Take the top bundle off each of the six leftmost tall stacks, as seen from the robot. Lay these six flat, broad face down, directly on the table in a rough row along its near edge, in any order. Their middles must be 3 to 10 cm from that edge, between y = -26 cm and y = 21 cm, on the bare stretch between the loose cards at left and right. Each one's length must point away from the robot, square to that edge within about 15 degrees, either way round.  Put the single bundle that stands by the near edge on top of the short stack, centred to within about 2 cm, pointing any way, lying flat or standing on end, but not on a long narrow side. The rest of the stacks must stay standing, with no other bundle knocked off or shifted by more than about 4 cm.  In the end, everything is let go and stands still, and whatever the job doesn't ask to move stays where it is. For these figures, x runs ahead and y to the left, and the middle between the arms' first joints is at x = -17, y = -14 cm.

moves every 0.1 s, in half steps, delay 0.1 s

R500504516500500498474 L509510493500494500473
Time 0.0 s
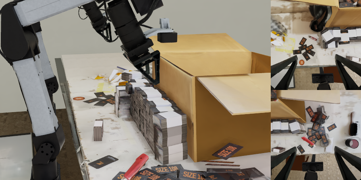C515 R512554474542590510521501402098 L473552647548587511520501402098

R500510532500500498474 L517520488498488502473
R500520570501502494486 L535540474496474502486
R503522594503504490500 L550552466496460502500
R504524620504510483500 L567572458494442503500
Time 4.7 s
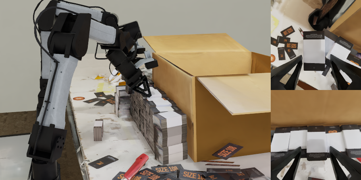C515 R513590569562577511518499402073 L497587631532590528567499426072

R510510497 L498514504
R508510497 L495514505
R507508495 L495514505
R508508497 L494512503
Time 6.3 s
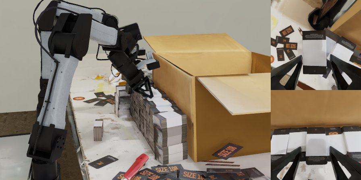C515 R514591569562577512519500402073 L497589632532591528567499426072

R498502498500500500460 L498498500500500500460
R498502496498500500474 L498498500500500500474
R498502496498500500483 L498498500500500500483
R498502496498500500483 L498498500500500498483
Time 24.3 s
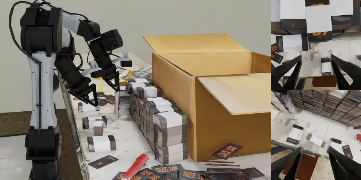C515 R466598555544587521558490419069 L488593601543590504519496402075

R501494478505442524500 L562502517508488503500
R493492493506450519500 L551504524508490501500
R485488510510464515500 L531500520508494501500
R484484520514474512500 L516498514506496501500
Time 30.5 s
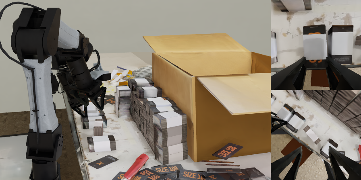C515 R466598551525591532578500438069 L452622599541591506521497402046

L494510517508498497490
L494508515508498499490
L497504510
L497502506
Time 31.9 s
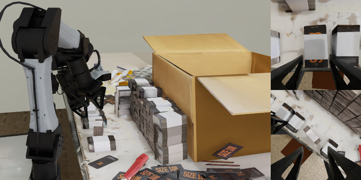C515 R467598551525592531578499438063 L451623602541591511523501403068

R497512508483476506500 L512404497
R493516511479470509500 L514382500
R492520513475464511500 L553392524
R491522511471460512500 L586416548502504504500
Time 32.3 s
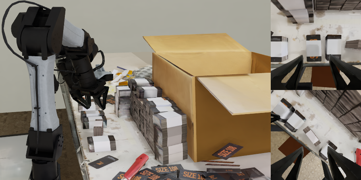C515 R468599554520595525584496446063 L456607601545589509525497403068

R489522511469458514500 L614442559505510507500
R489522509467456514500 L626450545501522508500
R487522508465454514500 L634430526497526504500
R486522504463454514500 L639408517494528497500
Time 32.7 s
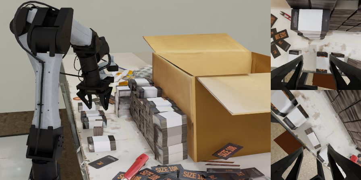C515 R469602559513598515593494463063 L474600614537591516530504405068

R486522502464454516500 L626388509491526493500
R488522497464456516500 L604394508494522497500
R487520493464458516500 L575450505494518503500
R487518490464460516500 L559498501495516505500
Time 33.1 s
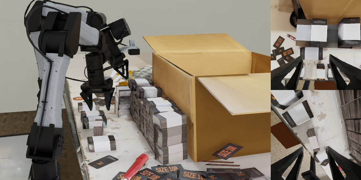C515 R470605564507600502598493483063 L495583618544589512524502403068

R484516488467464514500 L542538501493512507500
R484514484471470514500 L546542498492510501500
R483510478475476513500 L550530496491508495500
R483508480479480513500 L550526494493508491500
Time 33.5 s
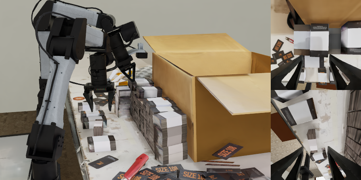C515 R470606566505600492600495497063 L499590619539591512522503403068

R483506480485486510500 L537518493493508493500
R483508480487490510500 L527508493493506493500
R484506482489494507500 L519500494491506495500
R484508484491496507500 L515498492491506495500
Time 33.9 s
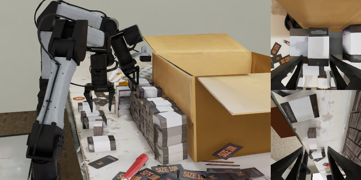C515 R470606565504599489600496501063 L502592619540591511521503402068

R484508486493496507500 L513498492491506495500
R486508488493496507500 L513500492493506495500
R489506489495498505500 L511500493494504497500
R493506491497500504500 L507500495
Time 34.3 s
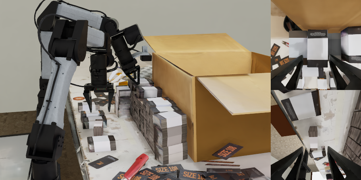C515 R469606564502599487600499502063 L504592619542590509520500402068

R495504495 L504502498
R498504496
hold
hold
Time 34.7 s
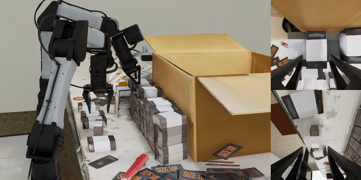C515 R468607563500599486600500502063 L504592619542590508519499402068

hold
hold
hold
hold
R500510502 L500500500500500500460
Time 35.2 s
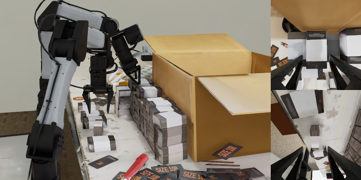C515 R468607563500599486600500502063 L504592619542590508519499402068

R500524502 L500500500500500500460
R500538504 L500490498500500500477
R501544508 L500482498500500500483
R501548512504498498500 L500460498500500500483
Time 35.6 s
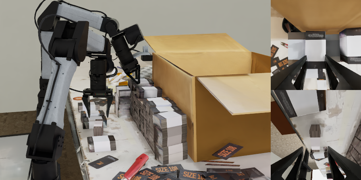C515 R468612562500599484600501502063 L504592619542591508519499402046

R502552514 L498438498500500498483
R502548514 L498430500
R501544512 L498434500
R502528514 L494458501
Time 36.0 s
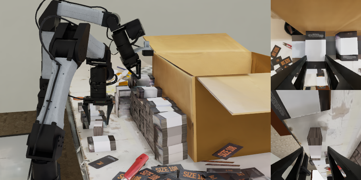C515 R468619561500599484600501502063 L505585618542591507519499402046

R502516514 L492472501
R501508512 L494480501
R501506508 L498480500
R501506506 L502478500
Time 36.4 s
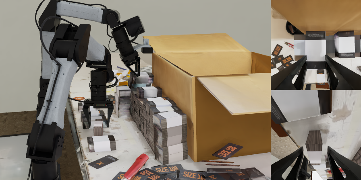C515 R468621563500599486600500502063 L504584618540592507519499402046

R498504504 L504478500501500494490
R498504502 L504478500501500494490
L502482500
L500488500
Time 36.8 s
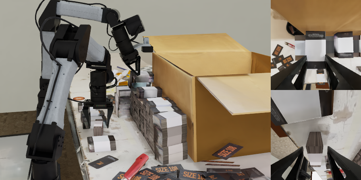C515 R468621563500599486600500503063 L504583618541591507519499402046

L498492502
L498492502
L498492502
L498492502
L500494502
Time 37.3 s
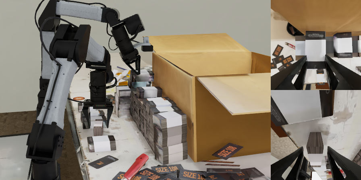C515 R468621563500599486600500503063 L504582618542591507519499402046

hold
hold
hold
hold
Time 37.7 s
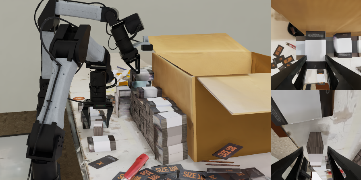C515 R468621563500599486600500503063 L504581619542591507519499402046

hold
R500500500500500500460 L481498496
R500498500500500500460 L463496494
R500492500500500500467 L414494488
R500484500500500500482 L373496481
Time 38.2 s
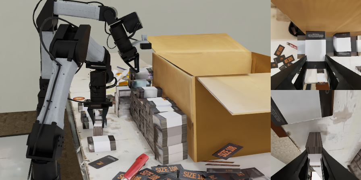C515 R468621563501599486600500503028 L500579619544589508519499402046

R500466500500500500482 L338508477499496506490
R500448500500500500482 L326514479499494506490
R500430502 L328554493499492510490
R500420502 L335586504501490512490
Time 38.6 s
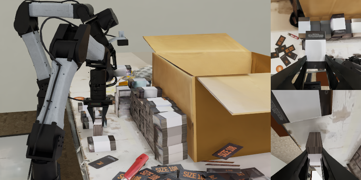C515 R468618564500599485600500503028 L474577614547588506517497401046

R500428496 L363630519502488514490
R497436494 L390654527501488512490
R497452490 L427658527501490508490
R499460492 L454646520500492504490
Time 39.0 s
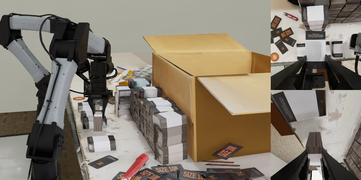C515 R468612564500599484600500503028 L451599617541591508519500402046

R500466496 L487618510500494498490
R500466500 L505600505500494496490
R500466502506500499490 L512578503499496494490
R500468504506500499490 L514562500499496494490
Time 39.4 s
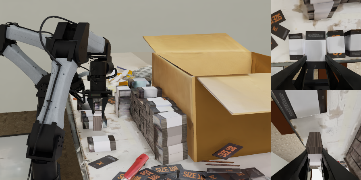C515 R468612563500599483600501503028 L448615618540591508520500402046

R500470504508500499490 L514538500499496494490
R500476502506500499490 L510522501
R500482500 L506516503
R500490500 L498518504
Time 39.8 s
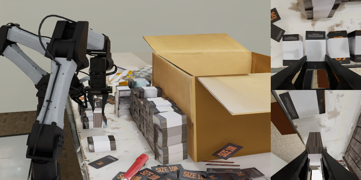C515 R468608563500599485600500503028 L450618618544589507520498402046

L495520505
L493522505501496506490
R502504502 L493518505501496506490
R502504502 L497510504
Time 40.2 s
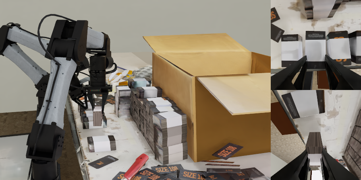C515 R468607563500599485600500503028 L450620618543590508521499402046

R502504502 L498504502
hold
hold
hold
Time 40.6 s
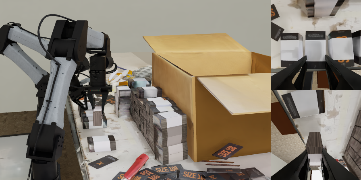C515 R468607563500599485600500503028 L450620618542590508522499402046

hold
hold
R503496510508502499490 L500494500500500500522
R506490517514502498490 L502488500500500500522
R512474533530502498490 L500468500500500500517
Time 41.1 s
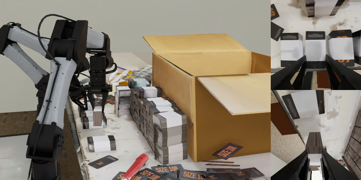C515 R468608564501599487600499503028 L450620618542590508522499402065

R517460544544504497490 L500450500
R523444556558504497490 L500418502
R528436569568506498490 L495404505
R530434581574504497490 L480402539
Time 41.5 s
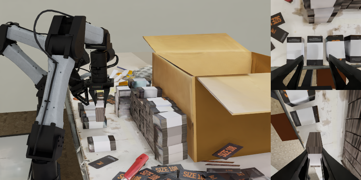C515 R471601569503600509600497501028 L452609618546589508523497403065

R531436589578504497490 L464412571503502510500
R531434593578504497490 L454436586503508512500
R532428597582504496490 L452452570500522514500
R532420601584504496490 L464466537497532512500
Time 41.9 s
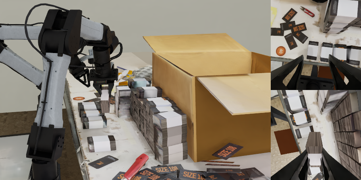C515 R475593578504591541600496498028 L448596636544588519538501408065

R532412601588504497490 L481474510495538509500
R533400603590504497490 L496482484495538505500
R532392601592506497490 L501488478494530501500
R532380597594506495490 L503490475494522499500
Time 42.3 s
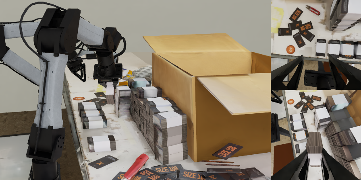C515 R479587589507573568600497494028 L445594640541590515529503404065

R529370591596504494490 L504490479494516499500
R530364595598504494490 L504490483494512499500
R532358597600504494490 L504490483494510499500
R531390619586504496490 L503492488494508499500
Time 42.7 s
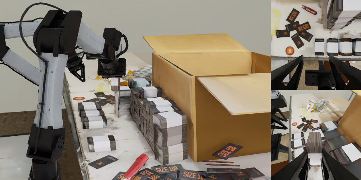C515 R483574601510542590599497490028 L445593639542590512524502403065

R530440635566502498490 L501496492496506498500
R522492616544502499490 L499500494
R510512585532500498490
R499510544528500499490
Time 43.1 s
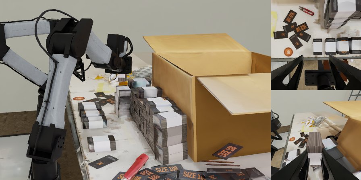C515 R487578617511527596599500489028 L445593637542590509522500402065

R500500530528502497490
R502500520526502497490
R502514514522502497490
R499530510516502500490
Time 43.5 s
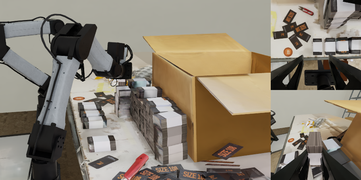C515 R488580620511521597599499489028 L445593637542590509522499402065

R499540508514502500490
R499526508514502500490
R497512506512502501490
R497512504508502501490
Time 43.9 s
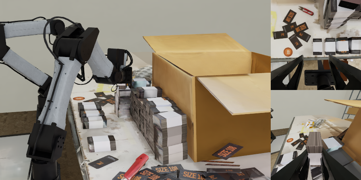C515 R488584620511518598599498489028 L445593637542590509522499402065

R497512504508502503490
R497512504508502503490
R497512504508502503490
R497510504506500501490
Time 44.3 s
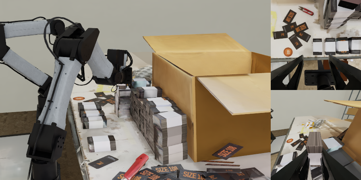C515 R488584621512516598599499488028 L445593637542590509522499402065

R496510502
R498510500
R498508500
R498508500
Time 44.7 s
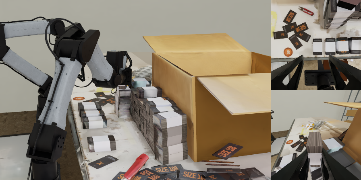C515 R488584621512514598599499488028 L445593637543590509522500402065

R498510500
R498508500
R498508500
R498508500
R498508500
R498508500
R498508500
R498508500
R500504496498500500540
R499500492500500500540
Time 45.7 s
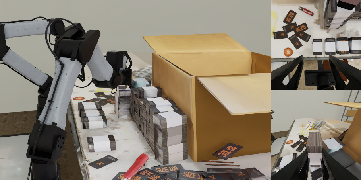C515 R488584621512514598599500488038 L445593637543590509522500402065

R498490466500500500537
R497470442504502498510
R506440419502518502505
R517390409508534503500
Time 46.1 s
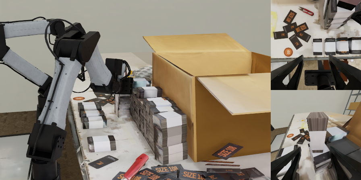C515 R484597613511526596599503488075 L445593637543590509522500402065

R536362427507552505500
R548378444501566510500
R551416458492574517500
R555444459484578520500
